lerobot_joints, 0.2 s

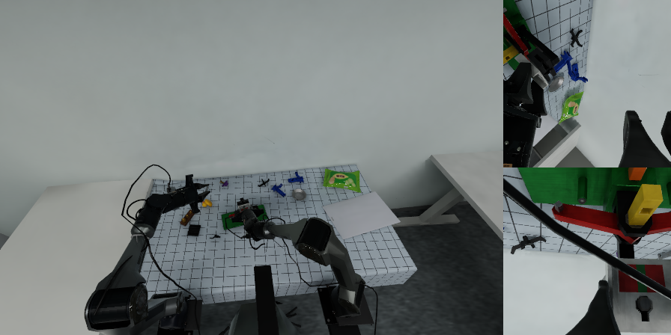R joints 57 119 -68 -86 30 -65, 366 41 141, 74 19 -64, -24 97 0, 55. L joints 3 74 -56 -58 42 -46, 359 186 336, 67 -53 -52, 66 11 74, 22. Camera -113 7 984, 66 -1 -75, -5 -100 -3
{"right_j1.pos": 56.7, "right_j2.pos": 119.2, "right_j3.pos": -68.1, "right_j4.pos": -86.0, "right_j5.pos": 30.1, "right_j6.pos": -65.2, "right_grip.pos": 55, "left_j1.pos": 2.8, "left_j2.pos": 73.8, "left_j3.pos": -56.1, "left_j4.pos": -57.8, "left_j5.pos": 42.3, "left_j6.pos": -46.4, "left_grip.pos": 22}

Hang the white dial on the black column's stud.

{"right_j1.pos": 56.6, "right_j2.pos": 119.4, "right_j3.pos": -67.7, "right_j4.pos": -86.8, "right_j5.pos": 30.0, "right_j6.pos": -63.7, "right_grip.pos": 15, "left_j1.pos": 2.8, "left_j2.pos": 73.8, "left_j3.pos": -56.1, "left_j4.pos": -57.8, "left_j5.pos": 42.3, "left_j6.pos": -46.4, "left_grip.pos": 22}
